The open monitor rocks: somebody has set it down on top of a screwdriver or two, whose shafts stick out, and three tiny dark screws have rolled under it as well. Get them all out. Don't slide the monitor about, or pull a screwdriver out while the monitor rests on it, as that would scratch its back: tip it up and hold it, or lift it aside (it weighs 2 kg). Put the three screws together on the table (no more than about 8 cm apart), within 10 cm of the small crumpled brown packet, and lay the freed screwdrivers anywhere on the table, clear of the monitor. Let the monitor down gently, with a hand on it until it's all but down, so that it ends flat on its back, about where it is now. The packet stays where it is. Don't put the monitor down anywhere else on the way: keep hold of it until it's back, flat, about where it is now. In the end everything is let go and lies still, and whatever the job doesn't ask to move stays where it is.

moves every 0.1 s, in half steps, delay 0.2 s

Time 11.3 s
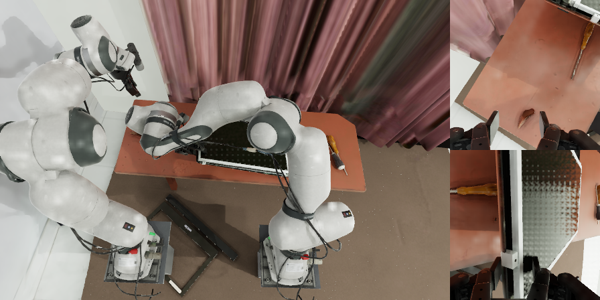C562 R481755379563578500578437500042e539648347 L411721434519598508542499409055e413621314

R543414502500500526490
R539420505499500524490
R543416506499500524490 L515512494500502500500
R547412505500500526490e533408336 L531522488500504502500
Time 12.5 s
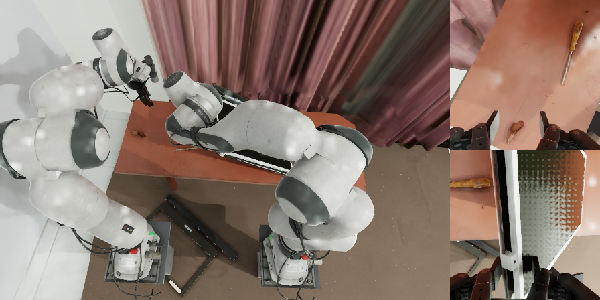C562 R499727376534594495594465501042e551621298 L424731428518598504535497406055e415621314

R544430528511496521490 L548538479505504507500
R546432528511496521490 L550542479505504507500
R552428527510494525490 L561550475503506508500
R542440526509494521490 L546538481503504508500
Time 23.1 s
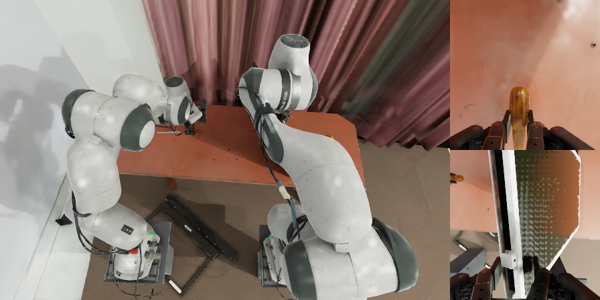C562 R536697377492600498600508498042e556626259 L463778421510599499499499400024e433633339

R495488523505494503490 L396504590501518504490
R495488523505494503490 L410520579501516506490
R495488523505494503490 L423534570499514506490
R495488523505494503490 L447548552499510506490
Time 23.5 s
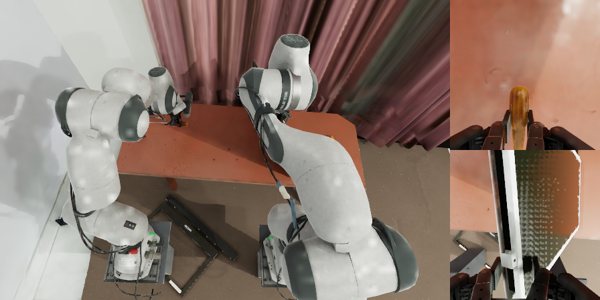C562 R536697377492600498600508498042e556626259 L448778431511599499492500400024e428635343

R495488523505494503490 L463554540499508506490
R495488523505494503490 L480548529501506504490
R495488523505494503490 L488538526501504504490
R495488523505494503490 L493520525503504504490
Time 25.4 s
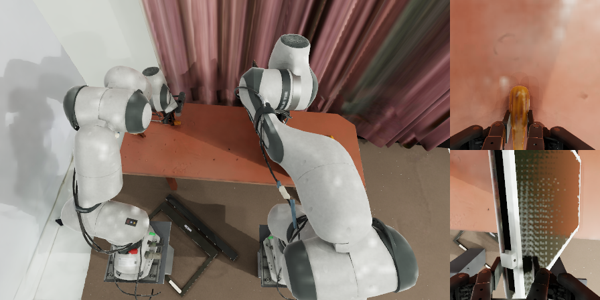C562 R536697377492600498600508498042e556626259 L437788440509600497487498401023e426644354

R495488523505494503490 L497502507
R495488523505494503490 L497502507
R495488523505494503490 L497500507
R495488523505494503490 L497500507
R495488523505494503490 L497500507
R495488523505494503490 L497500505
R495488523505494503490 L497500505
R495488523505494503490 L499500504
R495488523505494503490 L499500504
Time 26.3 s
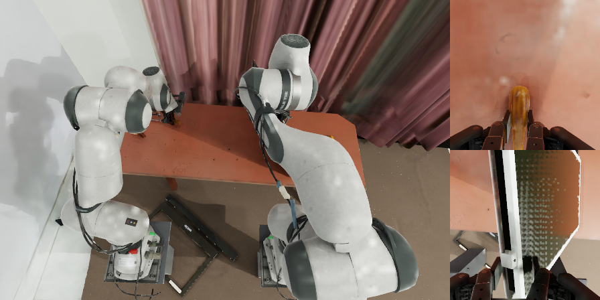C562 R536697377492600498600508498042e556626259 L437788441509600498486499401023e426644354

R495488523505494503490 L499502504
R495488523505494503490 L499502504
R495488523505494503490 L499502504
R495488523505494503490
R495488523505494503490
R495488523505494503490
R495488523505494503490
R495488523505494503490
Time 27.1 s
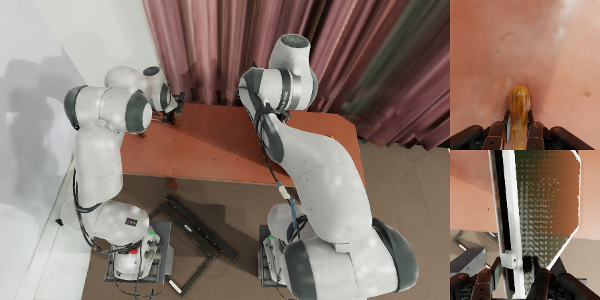C562 R536697377492600498600508498042e556626259 L437788441508600498486499401023e426644354

R495488523505494503490
R495488523505494503490
R495488523505494503490
R495488523505494503490
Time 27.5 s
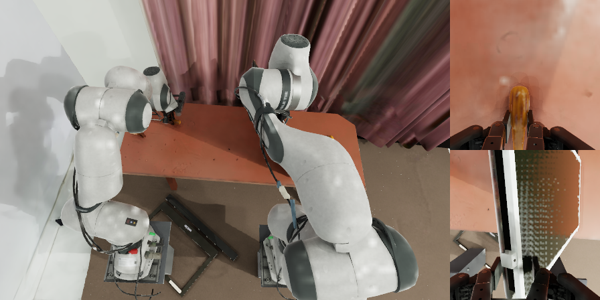C562 R536697377492600498600508498042e556626259 L437789441508600498486499401023e426645354

R495488523505494503490 L500498498500500500518
R495488523505494503490 L500498498500500500518
R495488523505494503490 L500498498500500500518
R495488523505494503490 L500498498500500500510
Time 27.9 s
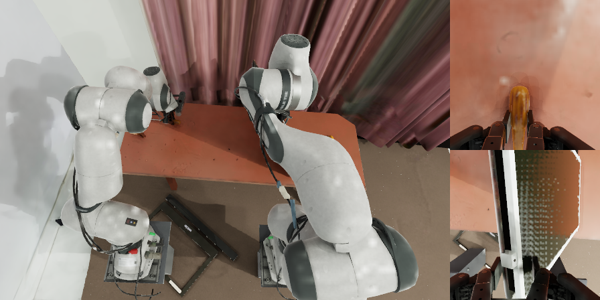C562 R536697377492600498600508498042e556626259 L437789441508600498487499401027e426645354

R495488523505494503490 L501480496
R495488523505494503490 L503460493
R495488523505494503490 L523450477500496500492
R495488523505494503490 L542442456500490498492
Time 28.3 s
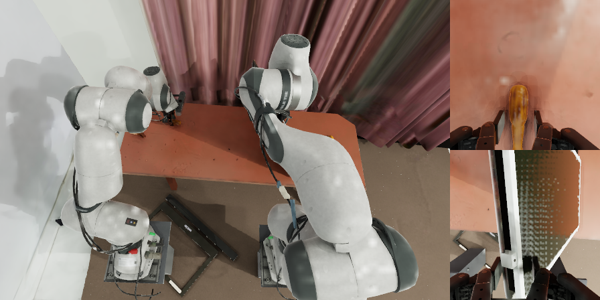C562 R536697377492600498600508498042e556626259 L437788441508600498487499401041e426645354

R495488523505494503490 L568454422498482498495
R495488523505494503490 L586468395496478501500
R495488523505494503490 L600478379496474501500
R495488523505494503490 L607486372498472500500
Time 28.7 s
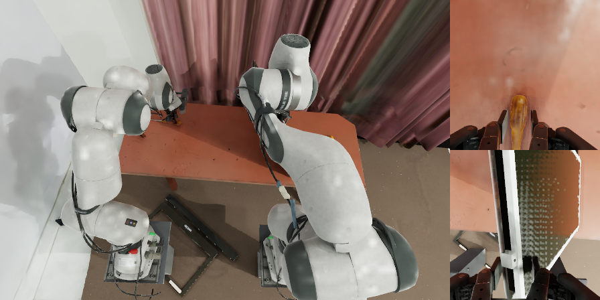C562 R536697377492600498600508498042e556626259 L443783439509600500493500400033e427641350

R495488523505494503490 L608486367500470500500
R495488523505494503490 L606486368500468500500
R495488523505494503490 L604486368500468500500
R495488523505494503490 L603484370500466500500
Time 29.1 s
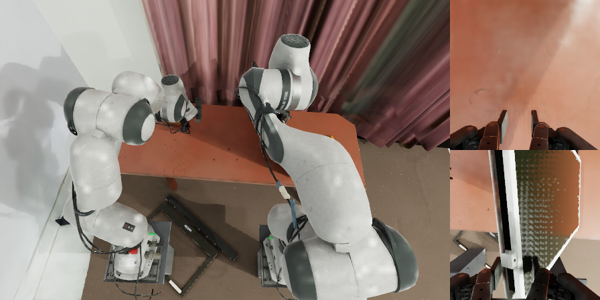C562 R536697377492600498600508498042e556626259 L461782423509600500507499400034e433636342

R495488523505494503490 L596490377502468500500
R495488523505494503490 L587498385502468500500
R495488523505494503490 L572510399500476502500
R495488523505494503490 L560518413500484502500
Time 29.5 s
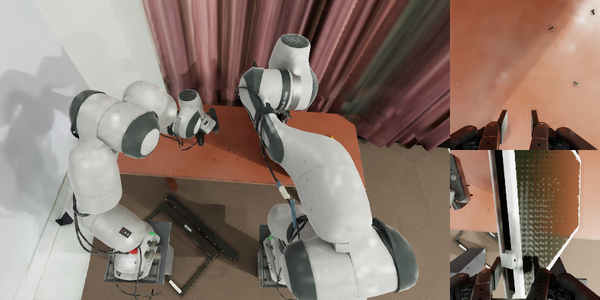C562 R536697377492600498600508498042e556626259 L479782407509600501523499403034e439632335

R495488523505494503490 L545524431500492502500
R495488523505494503490 L535528447
R495488523505494503490 L521528461
R495488523505494503490 L512528472
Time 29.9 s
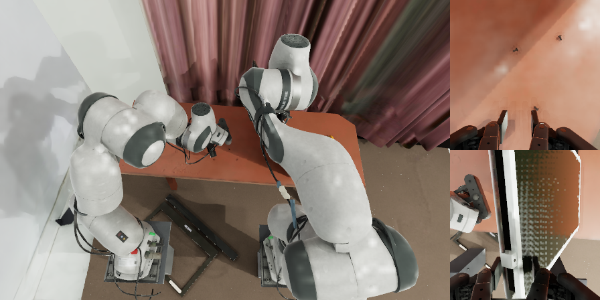C562 R536697377492600498600508498042e556626259 L489785395508600502530499405034e443632331

R495488523505494503490 L503520481
R495488523505494503490 L498512488
R495488523505494503490 L497506492
R495488523505494503490 L497504492
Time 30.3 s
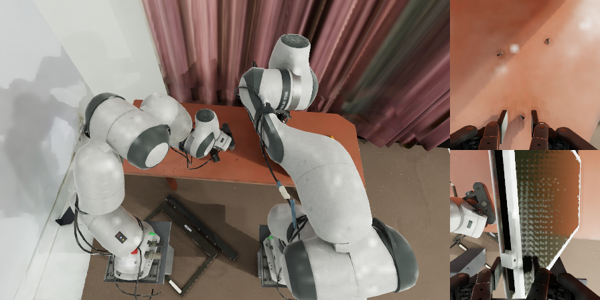C562 R536697377492600498600508498042e556626259 L493788391508600502531499405034e446633331

R495488523505494503490 L495502495
R495488523505494503490 L495502495
R495488523505494503490 L495502495
R495488523505494503490 L495502495
R495488523505494503490 L495502495
R495488523505494503490 L495502495
R495488523505494503490 L495502495
R495488523505494503490 L493502497
R495488523505494503490 L496500499
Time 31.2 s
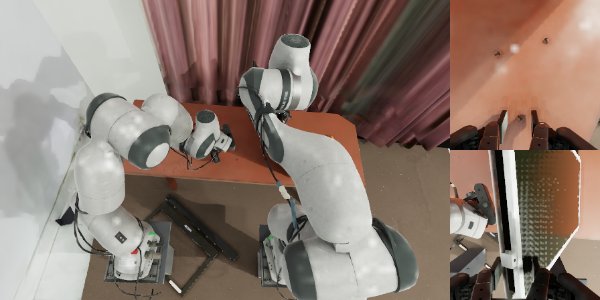C562 R536697377492600498600508498042e556626259 L493789390508600502531499405034e446633332

R495488523505494503490
R495488523505494503490
R495488523505494503490
R495488523505494503490
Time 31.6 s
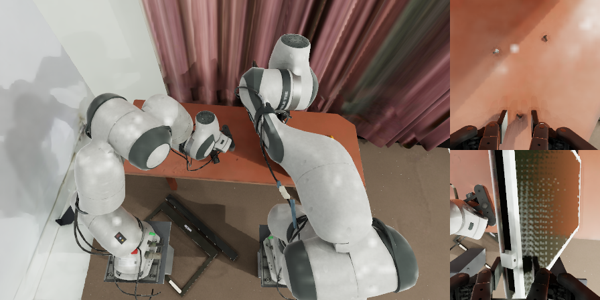C562 R536697377492600498600508498042e556626259 L493789390508600502531499405034e446633331

R495488523505494503490 L500502502
R495488523505494503490 L500504502
R495488523505494503490 L502506500
R495488523505494503490 L502510500
R495488523505494503490 L502512500
R495488523505494503490 L502514500
R495488523505494503490 L504514499
R495488523505494503490 L504514501
R495488523505494503490 L504512501
R495488523505494503490 L506512501
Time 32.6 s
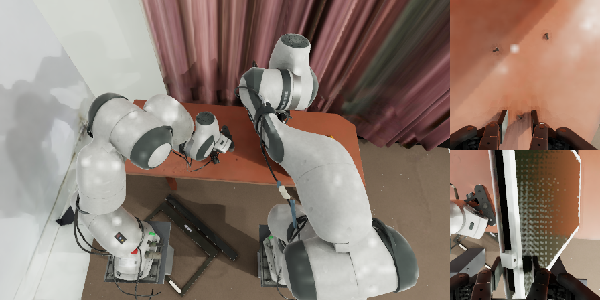C562 R536697377492600498600508498042e556626259 L492791390507600502531500405034e447634332

R495488523505494503490 L506512501
R495488523505494503490 L506512501
R495488523505494503490 L508512501
R495488523505494503490 L508512501
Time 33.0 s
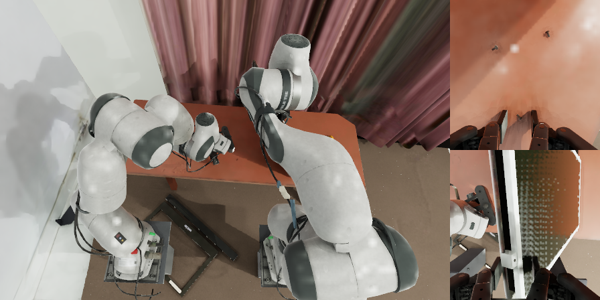C562 R536697377492600498600508498042e556626259 L492792390507600502531500405034e447635332

R495488523505494503490 L508512501500500498466
R495488523505494503490 L508512501500500498466
R495488523505494503490 L506514501500500498469
R495488523505494503490 L504508497498500498479e501506508
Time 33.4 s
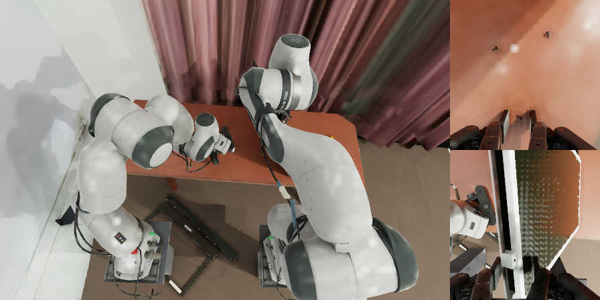C562 R536697377492600498600508498042e556626259 L492792390507600503531500405025e447635332

R495488523505494503490 L504508497498500498489
R495488523505494503490 L504508497498500498494
R495488523505494503490 L504508497498500498494
R495488523505494503490 L504508497498500498494
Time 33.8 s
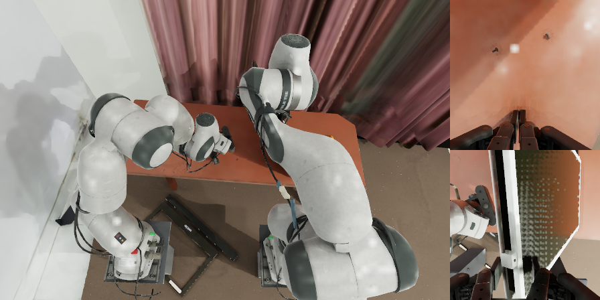C562 R536697377492600498600508498042e556626259 L492791390507600503531501405006e448635332

R495488523505494503490 L504508497
R495488523505494503490 L504508497
R495488523505494503490 L504508497
R495488523505494503490 L504508497
R495488523505494503490 L502508498
R495488523505494503490 L502508498
R495488523505494503490 L502508498
R495490523505494503490 L502508498
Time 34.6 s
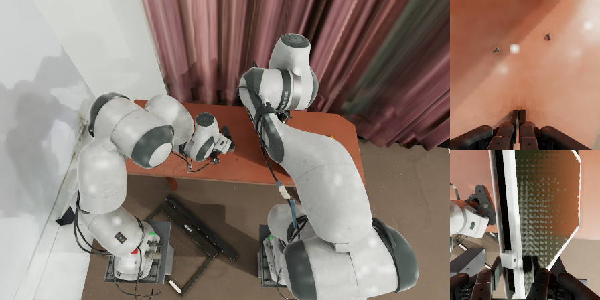C562 R536697377492600498600508498042e556626259 L493791390508600503532500405006e447635333

R495490523505494503490 L502508498
R495490523505494503490 L502508498
R495490523505494503490 L502508498
R495490523505494503490 L502490498
R495490523505494503490 L502472498
R495490523505494503490 L498444498
R495490523505494503490 L494418499
R495490523505494503490 L458412506
R495490523505494503490 L421416511
R495490523505494503490 L377438516
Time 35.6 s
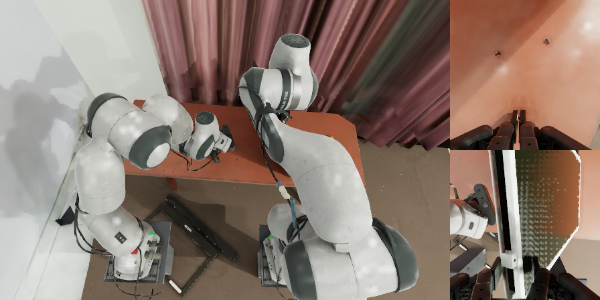C562 R536697377492600498600508498042e556626259 L493789390509600503532500405006e446634332

R495490523505494503490 L349456518
R495490523505494503490 L339468517
R495490523505494503490 L340474515
R495490523505494503490 L346476514
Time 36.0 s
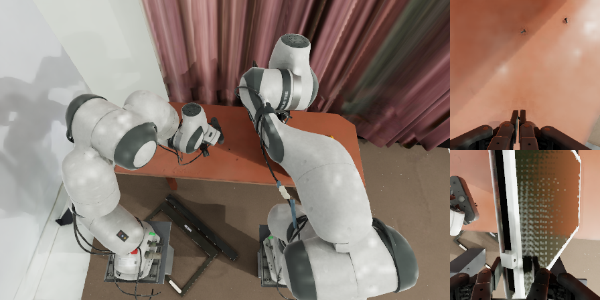C562 R536697377492600498600508498042e556626259 L478782395508600503533501405006e438629328

R495490523505494503490 L351476515
R495490523505494503490 L353474515499504496494
R495490523505496503490 L353474517
R495490523505496503490 L355476517499504496494
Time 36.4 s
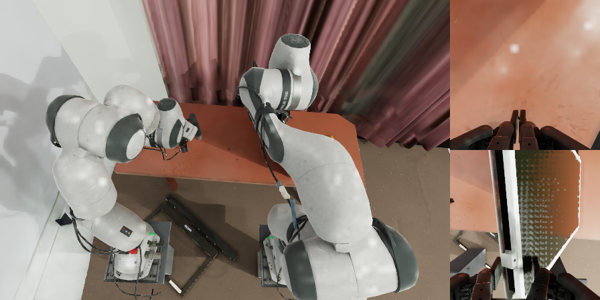C562 R536697377492600498600508498042e556626259 L454782400507600503533501406006e430627328

R495490523505496503490 L357476516497504496494
R495490523505496503490 L359478518497504496494
R495490523505496503490 L363478519497504494494
R495490523505496503490 L374486522497504494494
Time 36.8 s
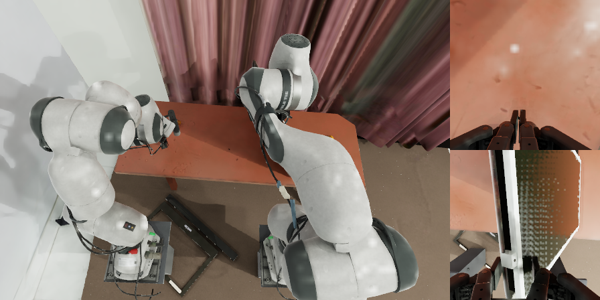C562 R536697377492600498600508498042e556626259 L431782404507600504533501406006e423626330

R495490523505496503490 L382498525497506494494
R495490523505496503490 L400512524497506496494
R495490523505496503490 L414526522497506496494
R495490523505496503490 L434532520497504496494
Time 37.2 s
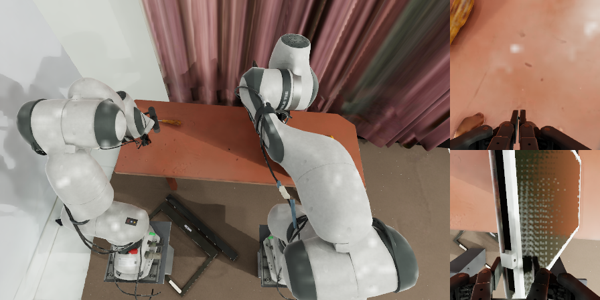C562 R536697377492600498600508498042e556626259 L411781407508600504533501406006e418627331

R495490523505496503490 L446534518
R495490523505496503490 L462528518
R495490523505496503490 L474522518
R495490523505496503490 L486510516
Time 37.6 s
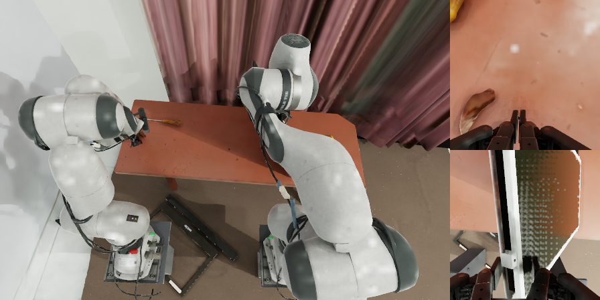C562 R536697377492600498600508498042e556626259 L400786408509600503533500406006e415630337

R495490523505496503490 L494502515
R495490523505496503490 L498494512
R495490523505496503490 L499492510
R495490523505496503490 L499490508
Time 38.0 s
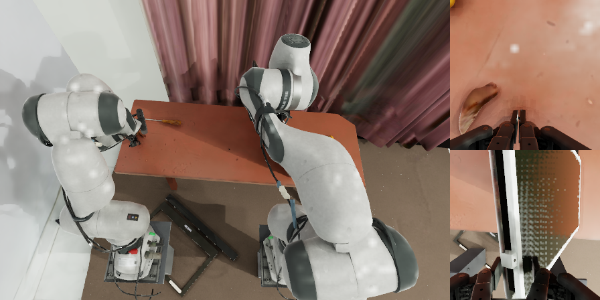C562 R536697377492600498600508498042e556626259 L397789409509600503533499406006e414632341

R495490523505496503490 L499490508
R495490523505496503490 L499492508
R495490523505496503490 L499492508
R495490523505496503490 L499492508
R495490523505496503490 L499492508
R495490523505496503490 L499490508
R495490523505496503490 L499492506
R495490523505496503490 L500494502
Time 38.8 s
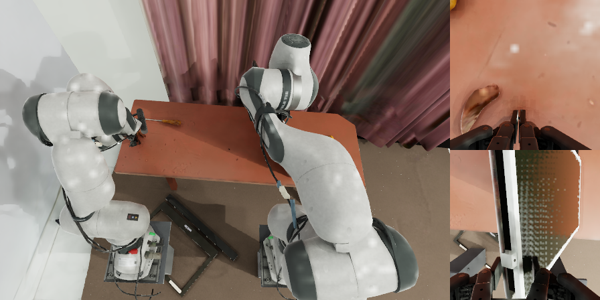C562 R536697377491600498600508498042e556626259 L398789410509600503532500405006e414632341

R495490523505496503490 L502494500
R495490523505496503490 L502494500
R495490523505496503490 L502494500
R495490523505496503490 L502494500
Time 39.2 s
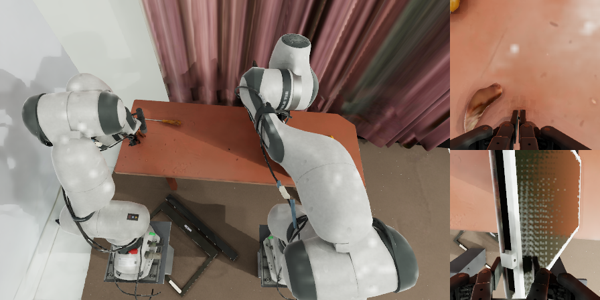C562 R536697377491600498600509498042e556626259 L397789410509600503532500405006e414632341

R495490523505496503490 L502494500
R495490523505496503490 L502496498
R495490523505496503490 L504496497
R495490523505496503490 L504496497
R495490523505496503490 L504496497
R495490523505496503490 L504496497
R495490523505496503490 L504496497498500500514
R495490523505496503490 L502494500498500500511
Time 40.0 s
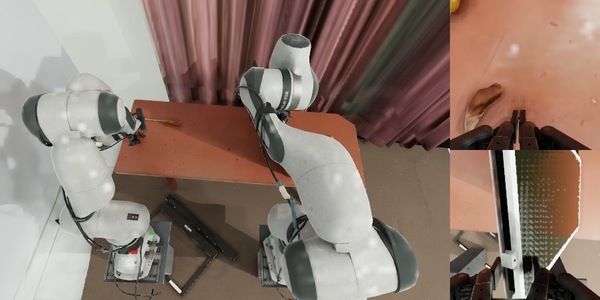C562 R536697377491600498600509498042e556626259 L397789410510599503531500405006e414632341

R495490523505496503490 L502494500500500500510
R495490523505496503490 L500494500
R495490523505496503490 L502476498
R495490523505496503490 L504456497
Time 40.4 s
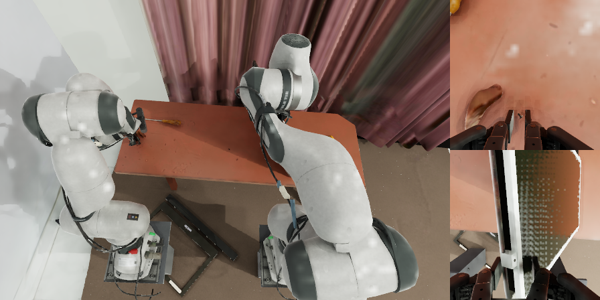C562 R536697377491600498600509498042e556626259 L397788411510599503531500405017e414632341

R495490523505496503490 L528442496500500500517
R495490523505496503490 L549436491498500502517
R495490523505496503490 L587450484499498504514
R495490523505496503490 L616468477
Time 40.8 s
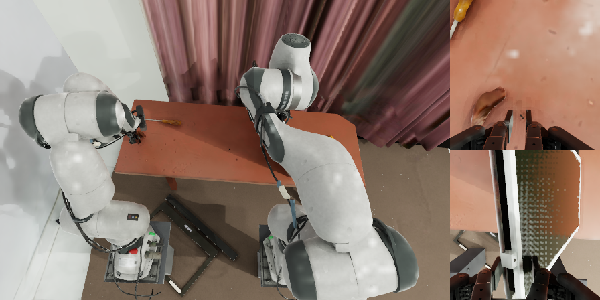C562 R536697377491600498600509498042e556626259 L398786412511599503531500405020e414631339

R495490523505496503490 L639484472497498505500
R495490523505496503490 L649492471497498507500
R495490523505496503490 L654496474499496506500
R495490523505496503490 L652496478501496506500
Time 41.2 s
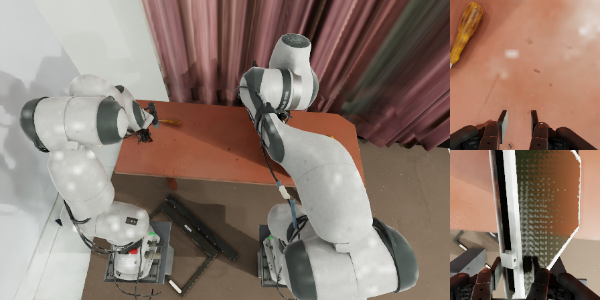C562 R536697377491600498600509498042e556626259 L417780411512599502530498405033e419628333

R495490523505496503490 L651496482503496508500
R495490523505496503490 L647496485505496507500
R495490523505496503490 L648496487505496507500
R495490523505496503490 L650496491505496505500
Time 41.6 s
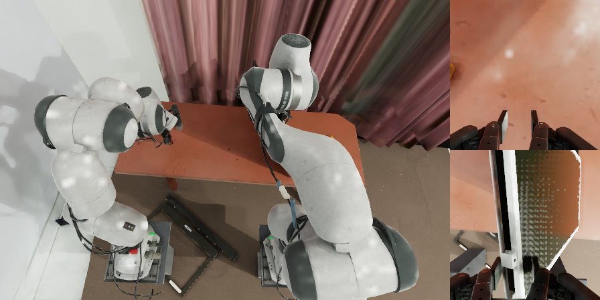C562 R536697377491600498600509498042e556626259 L442780408512599500529497404033e426627331

R495490523505496503490 L651500497505496505500
R495490523505496503490 L651504499505496505500
R495490523505496503490 L652510501503496508500
R495490523505496503490 L654514500503496508500
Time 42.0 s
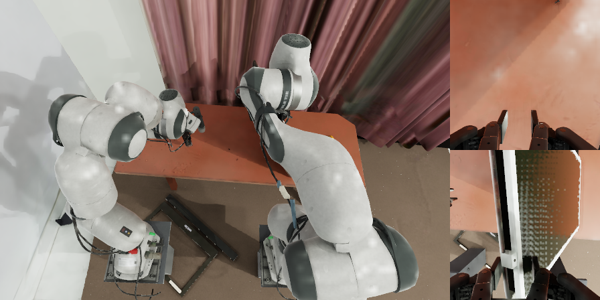C562 R536697377491600498600509498042e556626259 L466778405512599501529497404033e433628329

R495490523505496503490 L648520501501496508500
R495490523505496503490 L642528502501496506500
R495490523505496503490 L622538505501494506500e562546536
R495490523505496503490 L606548505501494508500
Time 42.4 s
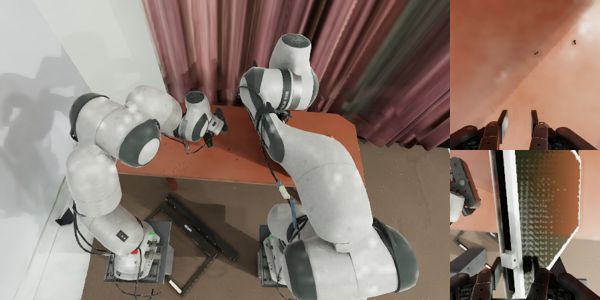C562 R536697377491600498600509498042e556626259 L486778404511599502529498404033e440630330

R495490523505496503490 L582552507501496508500
R495490523505496503490 L566554509501496506500
R495490523505496503490 L548546507501496506500
R495490523505496503490 L536538509503496506500
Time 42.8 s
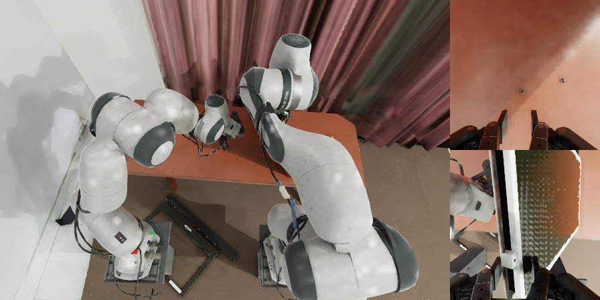C562 R536697377491600498600509498042e556626259 L505783403510599501530498404033e448636334

R495490523505496503490 L523526509503496506500
R495490523505496503490 L515516506503496506500
R495490523505496503490 L509510505505498505500
R495490523505496503490 L505508503505498505500
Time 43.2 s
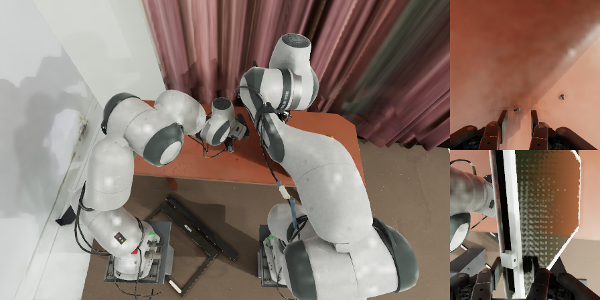C562 R536697377491600498600509498042e556626259 L510787403510599500530497405033e452640337

R495490523505496503490 L503508504503498506500
R495490523505496503490 L503508504503496504500
R495490523505496503490 L503508504503496504500
R495490523505496503490 L500508502503496506500
R495490523505496503490 L500508502503496506500
R495490523505496503490 L500508502503498506500
R495490523505496503490 L500508502503498506500
R495490523505496503490 L500508502503498506500
R495490523505496503490 L500508502503498506500
R495490523505496503490 L503512504503498506500
R495490523505496503490 L503514506503498506500
R493490523505496503490 L503516506
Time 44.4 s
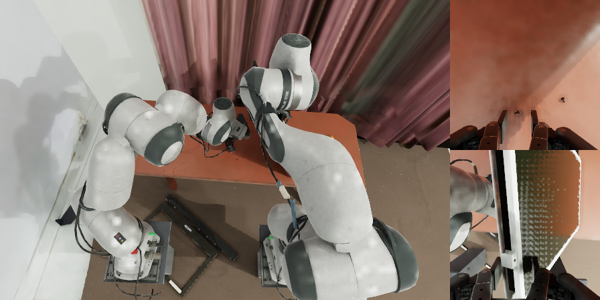C562 R536697377491600498600509498042e556626259 L511787403510599501530498405033e453640337

R493490523505496503490 L503516508
R493490523505496503490 L503516506
R493490523505496503490 L503516506
R493490523505496503490 L503516504
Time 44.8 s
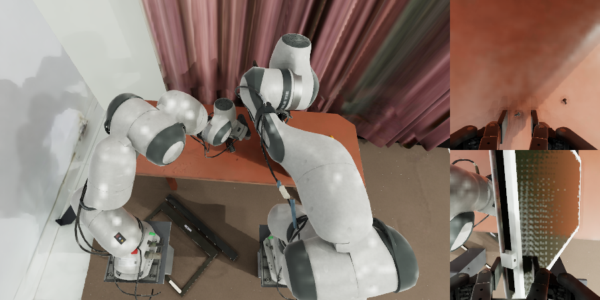C562 R536697377491600498600509498042e556626259 L511789404509600501530498405033e453641338

R493490523505496503490 L503516504
R493490523505496503490 L503514506
R493490523504496501490 L503514506
R495490523504496501490 L503512506
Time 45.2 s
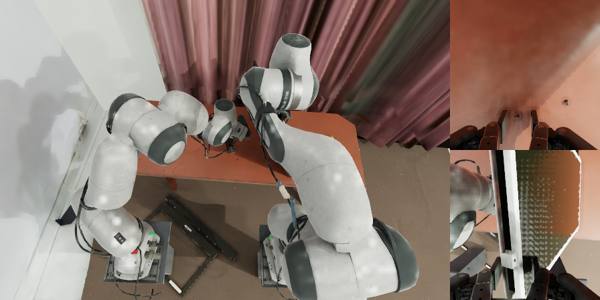C562 R536697377491600498600509498042e556626259 L511790404509600500530497405033e454642339

R495490523504496501490 L503512506
R495490523504496501490 L503510506504496501466
R495490523504496501490 L503510506506496501466
R495490523504496501490 L503508506506496501470
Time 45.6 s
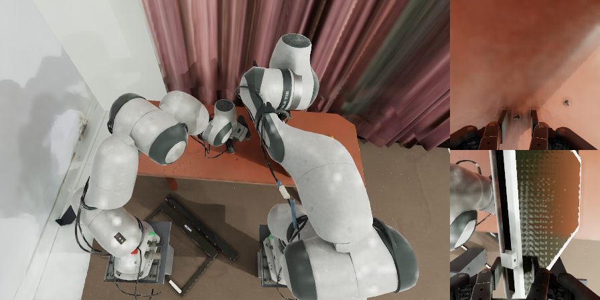C562 R536697377491600498600509499042e556626259 L511791403508600500530497405032e454643339

R495490523504496501490 L503508506504496501480
R495490523504496501490 L503508506504498501490
R495490523504496501490 L503508506504498501493
R495490523504496501490 L503508506504498501493
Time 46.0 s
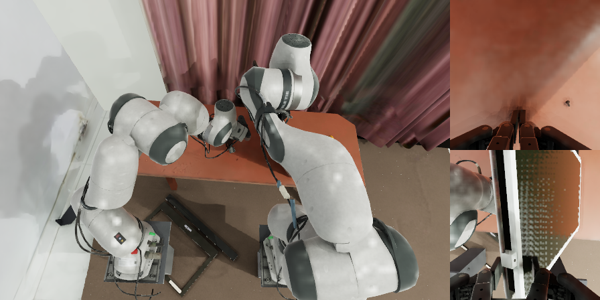C562 R536697377491600498600509499042e556626259 L511791404508600500530497405007e454643339

R495490523504496501490 L503508506504498501493
R495490523504496501490 L503508506
R495490523504496501490 L503508504
R495490523504496501490 L503508504
R495490523504496501490 L502508502
R495490523504496501490 L500508502
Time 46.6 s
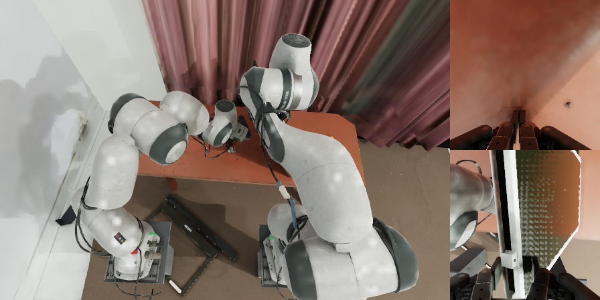C562 R536697377491600498600509499042e556626259 L511791404508600501530498405007e454643339

R495490523504496501490 L500508502
R495490523504496501490 L500508502
R495490523504496501490 L500508500
R495490523504496501490 L498508500
R495490521504496501490 L498508500
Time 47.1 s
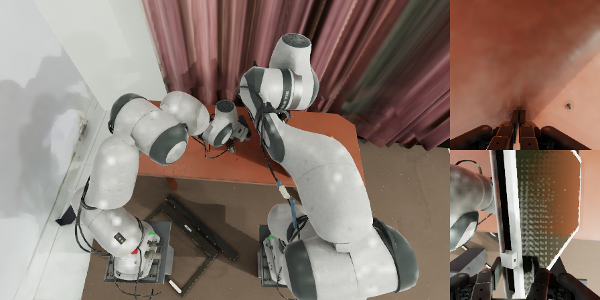C562 R536697377491600498600509499042e556626259 L511791404508600501531499405007e455643339

R495490521504496501490 L498508500
R495490521504496501490 L498508500
R495490521504496501490 L498488500
R495490521504496501490 L498470500
R495490521504496501490 L492444499
R495490521504496501490 L486418500
R495490521504496501490 L447414495
